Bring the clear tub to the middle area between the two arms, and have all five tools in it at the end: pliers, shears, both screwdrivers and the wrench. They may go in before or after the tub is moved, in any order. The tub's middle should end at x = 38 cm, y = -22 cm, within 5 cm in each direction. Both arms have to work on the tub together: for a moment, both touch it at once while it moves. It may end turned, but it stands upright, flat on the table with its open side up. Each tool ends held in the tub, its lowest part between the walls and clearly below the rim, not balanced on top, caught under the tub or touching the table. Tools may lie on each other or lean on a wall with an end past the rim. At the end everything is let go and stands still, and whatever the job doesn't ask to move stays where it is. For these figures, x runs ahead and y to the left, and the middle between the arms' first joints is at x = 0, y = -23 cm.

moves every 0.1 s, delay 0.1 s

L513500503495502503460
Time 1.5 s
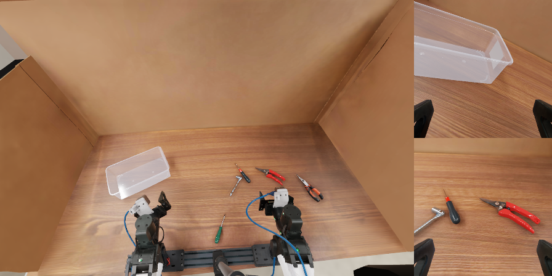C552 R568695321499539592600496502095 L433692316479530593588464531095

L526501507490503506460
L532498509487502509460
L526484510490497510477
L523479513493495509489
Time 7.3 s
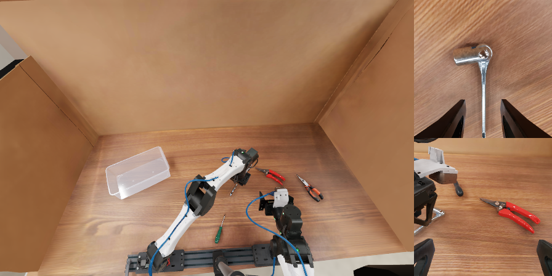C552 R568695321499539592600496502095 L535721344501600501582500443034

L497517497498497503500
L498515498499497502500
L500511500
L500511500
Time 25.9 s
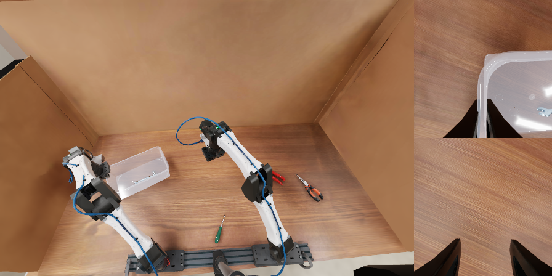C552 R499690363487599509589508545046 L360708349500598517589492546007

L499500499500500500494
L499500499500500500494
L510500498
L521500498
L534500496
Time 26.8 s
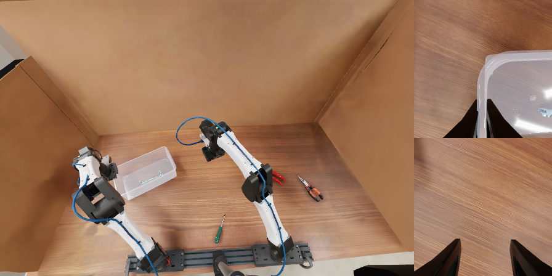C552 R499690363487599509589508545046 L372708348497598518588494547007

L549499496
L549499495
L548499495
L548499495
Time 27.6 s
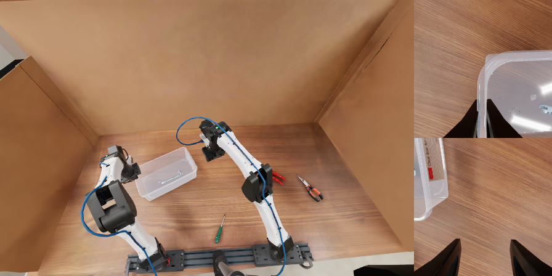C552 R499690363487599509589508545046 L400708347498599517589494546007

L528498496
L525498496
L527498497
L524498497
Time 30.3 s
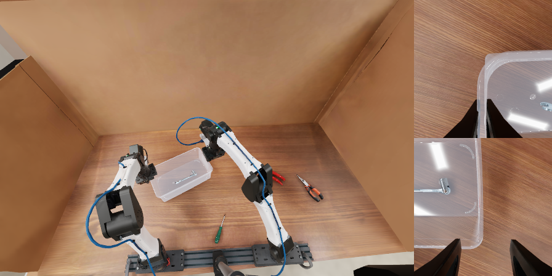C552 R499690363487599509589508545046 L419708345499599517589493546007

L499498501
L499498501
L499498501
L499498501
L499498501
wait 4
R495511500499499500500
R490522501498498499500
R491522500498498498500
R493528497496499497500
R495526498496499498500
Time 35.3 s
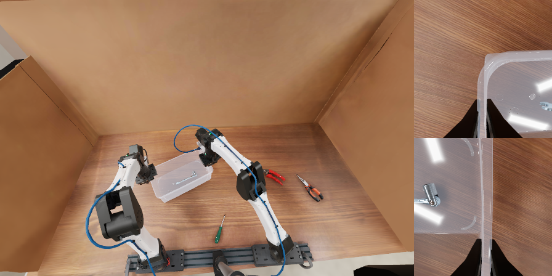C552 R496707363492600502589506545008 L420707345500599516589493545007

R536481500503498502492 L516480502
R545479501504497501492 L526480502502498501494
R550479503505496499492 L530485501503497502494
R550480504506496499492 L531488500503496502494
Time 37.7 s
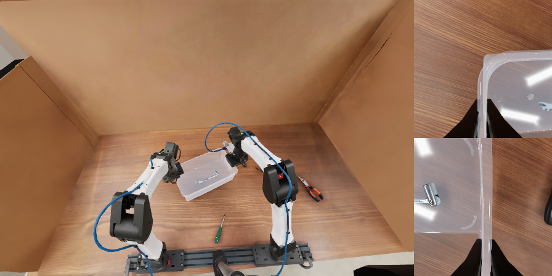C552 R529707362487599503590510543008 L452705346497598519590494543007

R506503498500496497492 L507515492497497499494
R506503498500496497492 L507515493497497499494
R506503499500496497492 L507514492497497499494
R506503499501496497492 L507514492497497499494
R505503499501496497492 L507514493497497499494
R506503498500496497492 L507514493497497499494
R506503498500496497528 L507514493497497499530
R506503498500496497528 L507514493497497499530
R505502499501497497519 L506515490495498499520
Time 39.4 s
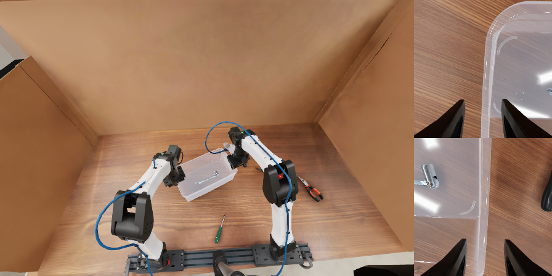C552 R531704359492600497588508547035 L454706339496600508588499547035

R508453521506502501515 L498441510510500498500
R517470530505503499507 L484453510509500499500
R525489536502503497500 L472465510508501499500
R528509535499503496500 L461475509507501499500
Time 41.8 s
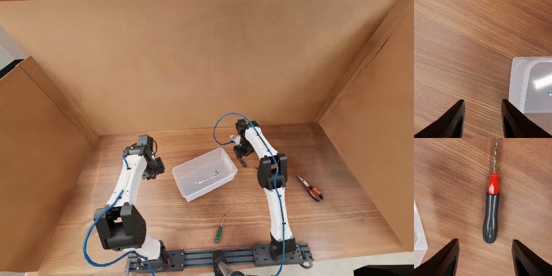C552 R544712378500600497589501545049 L434688342498598517589494545035

R505500503
R502500503
R500499503
R499498503
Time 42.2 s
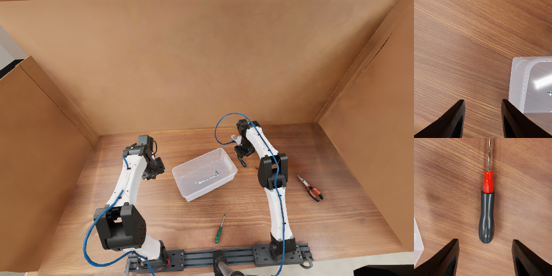C552 R546713378500600497590501544049 L434688342498598517589494545035

R499498502
hold
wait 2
R500512500501501500500
R500522500
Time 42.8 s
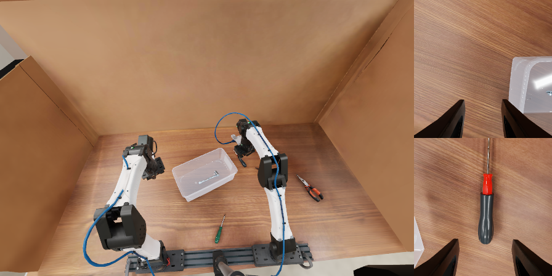C552 R545713380500600499590500544049 L434688342498598517589494545035

R501522494
R502520491497502500500
R502518493
R502518493498502500500
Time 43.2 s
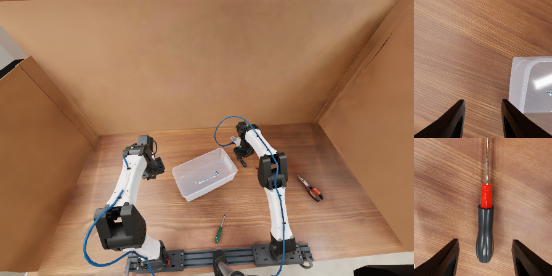C552 R545719380500600500590500544049 L434688342498599517589494545035

R502517492497502500500
R502514493
R502514494
R502515494497502500500
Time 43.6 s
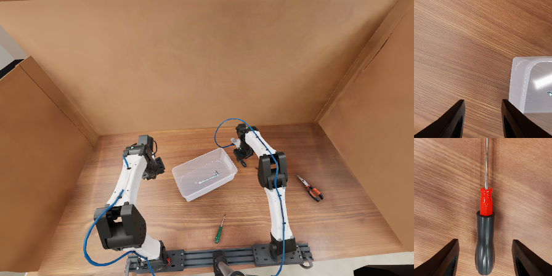C552 R545722381500600500590500543049 L434688342498599517589494545035

R501517495497501500500
R501518495497501500500
R501517494497501500500
R501514493497501500500
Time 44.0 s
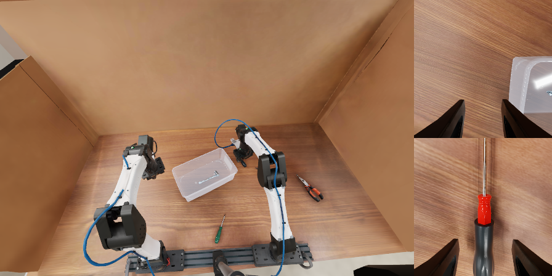C552 R545725381500600501590500543049 L434688342498599517589494545035

R502511492497501500500
R502510492497501500500
R502509492497501500500
R501509492497501500500
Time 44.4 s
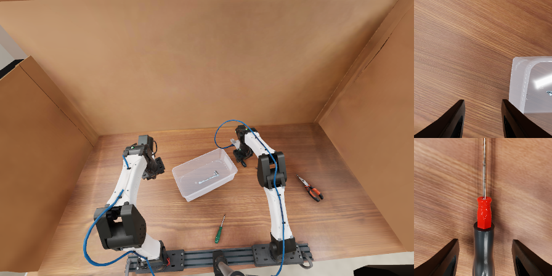C552 R545726381500600501590500543049 L434688342498599517589494545035

R501509492497501500500
R501506494
R500503497
R500503497
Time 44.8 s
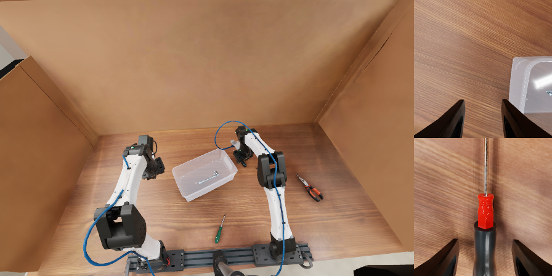C552 R546727380500600499591500542049 L434688342498599517589494545035

R501503497499501500460
R500503497498501500460
R501504496498501499472
R501503497498500499482
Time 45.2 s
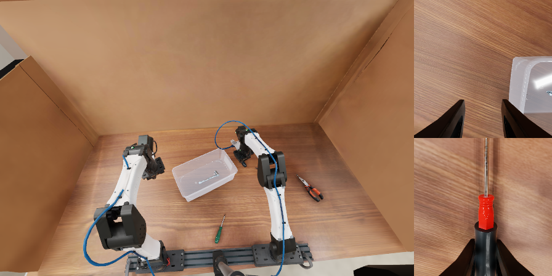C552 R545727381499600500591501542019 L434688342498599517589494545035

R501504497499500500482
R501503497499500500482
R501492496
R501480496
R499466499499499500490
R497453506503498500490
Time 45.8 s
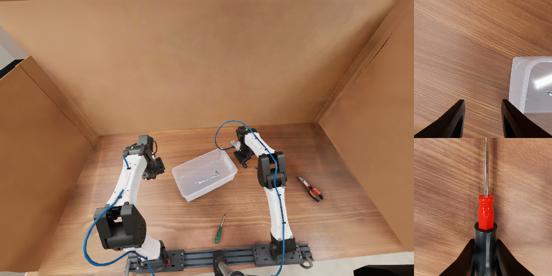C552 R546726378500600495591502542019 L434688342498599517589494545036

R493448512507495501490
R491448508506492501490
R488447507508488502490
R486447507510486502490
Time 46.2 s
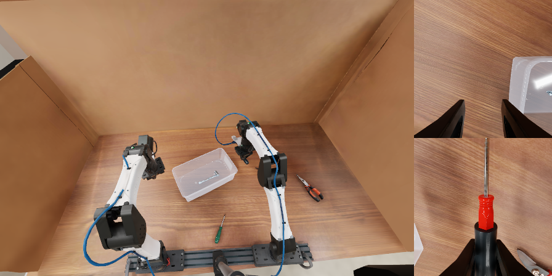C552 R546713378500600495590502543019 L434688342498599517589494545036

R483447504512484502490
R480440503515482503490
R475438502516478503490
R473436500516475503490
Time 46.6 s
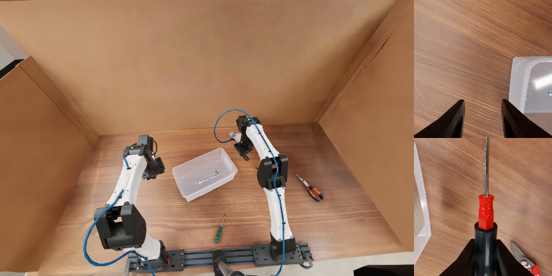C552 R544704379499600500584501554019 L434688342498599517589494545036

R470448498514472502490
R469459496512470501490
R469468494509469500490
R470473493508468499490
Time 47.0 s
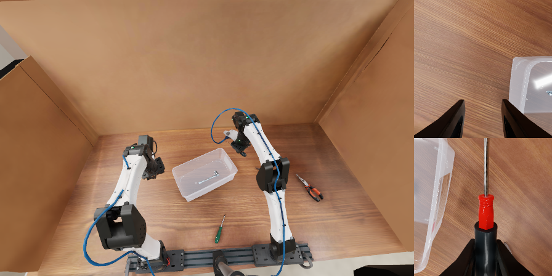C552 R537695378497600507569497572019 L434688342498599517589494545036

R470475493507468499490
R470476494508468499490
R470476494508468499490
R470476494508468499490
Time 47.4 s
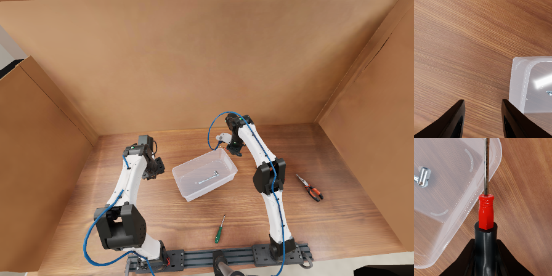C552 R529695375497600507546495588019 L434688342498599517589494545036

R470475495509468499490
R470476495509468500490
R470476496510468500490
R471476496510468499490
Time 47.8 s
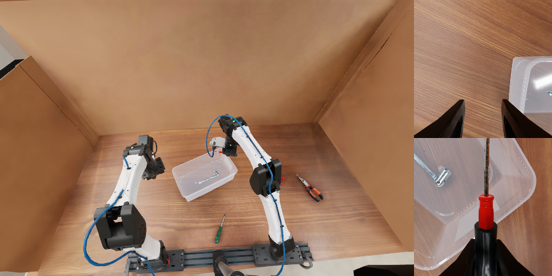C552 R521695373496600508519493598019 L434688342498599517589494545036

R471477494509468498490
R471478493509468498490
R471484495510469499490
R471491496511469499490
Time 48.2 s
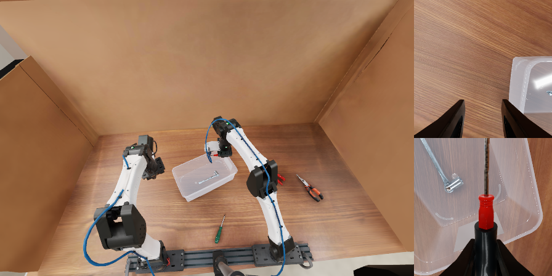C552 R513695371494599511491489599019 L434688342498599517589494545036

R479506492508475498490
R486514490506481498490
R491517491505486499490
R492518492505488499490
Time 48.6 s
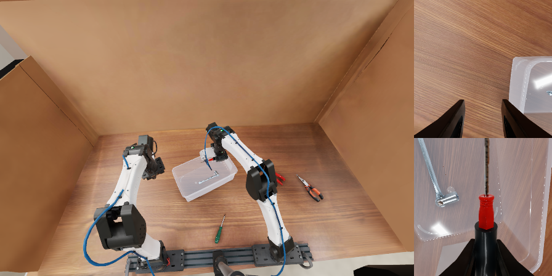C552 R508705371492599514470484594019 L434688342498599517589494545036

R491517493505489500490
R490513493505490500490
R491502494504492500490
R491498495504493500490
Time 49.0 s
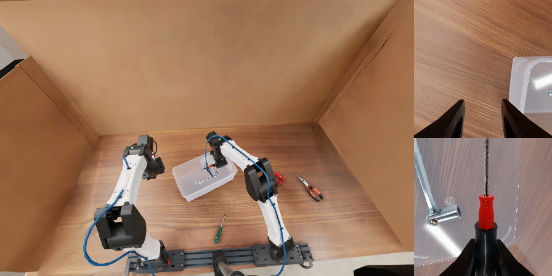C552 R507718370493599515464484592019 L434688342498599517589494545036

R490498498505493501490
R491500497504494501490
R492499496504494500490
R492495496503495500490
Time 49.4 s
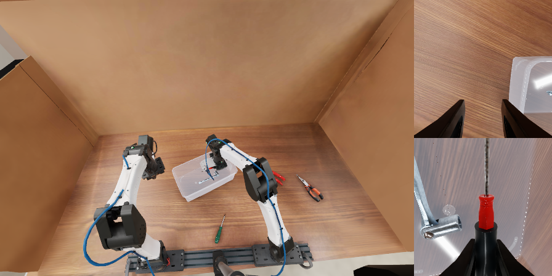C552 R507722370492598516462482591019 L434688342498599517589494545036

R492494496503495500490
R492494498503495501490
R492496497503496500490
R492497497502496500490
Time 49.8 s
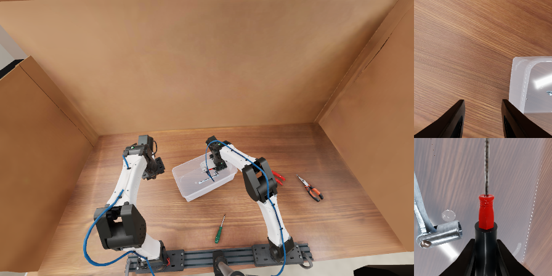C552 R507724369492598517461481590019 L434688342498599517589494545036

R493498497502496500490
R493498497502496500490
R493498496501496500490
R493496497501496500490
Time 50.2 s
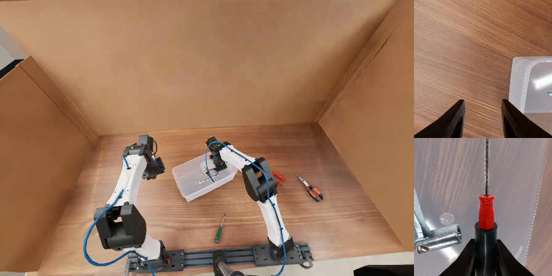C552 R506725369491598518461481590019 L434688342498599517589494545036

R493495497502496500490
R493495497502496500490
R493495497501496500490
R493494498501497500490
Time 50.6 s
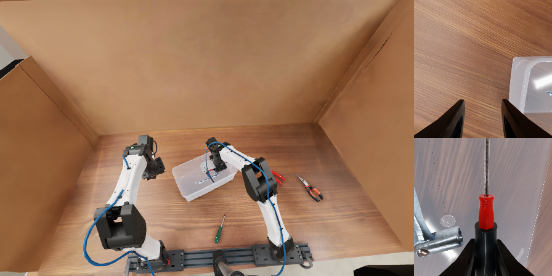C552 R506726369491598518460480589019 L434688342498599517589494545036

R495494499
R498494500
R499494501
R500494502
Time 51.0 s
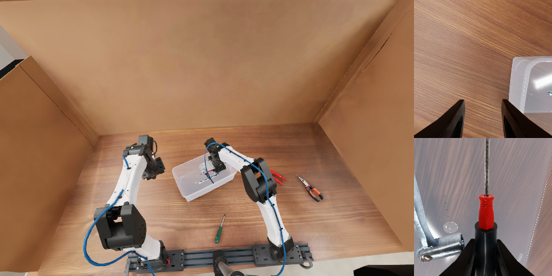C552 R505726368491598518458480588019 L434688342498599517589494545036

R500494502
R499494502
R499494503
R499494502
R499494503
R499495503
R499496503
R499497502
R499497502
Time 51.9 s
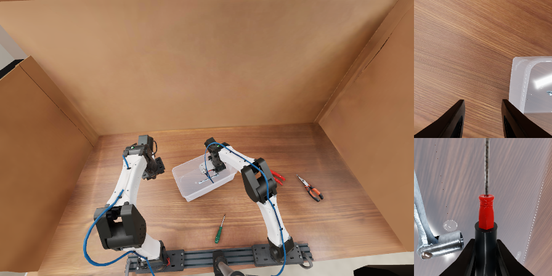C552 R505725368491598518457480588019 L434688342498599517589494545036

R499498502
hold
hold
hold
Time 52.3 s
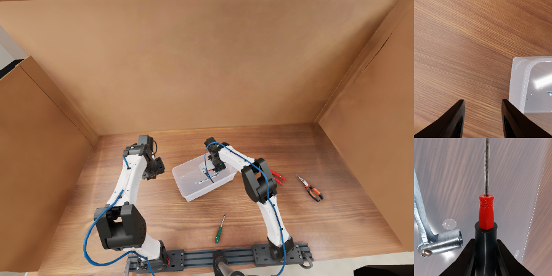C552 R505724369491598518458480588019 L434688342498599517589494545036

hold
R500500500500500500516
R500500500500500500516
R500500500500500500513
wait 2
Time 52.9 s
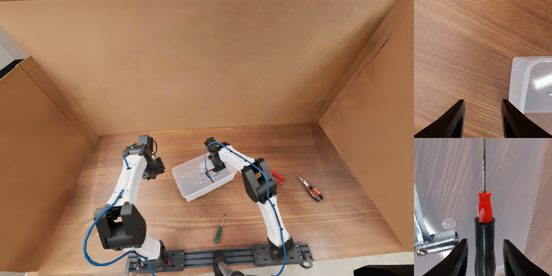C552 R505724369491598518458480588033 L434688342498599517589494545036

hold
R501488499
R500475499
R499462502
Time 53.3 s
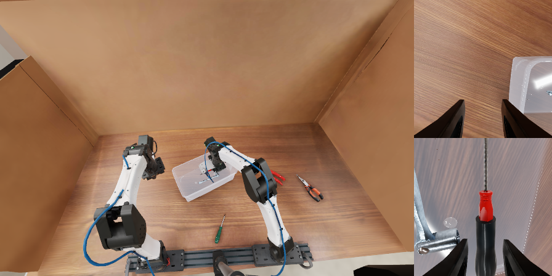C552 R505723368492598517457481588033 L434688342498599517589494545036

R498456504503500502500
R498456504
R499459503
R500462502
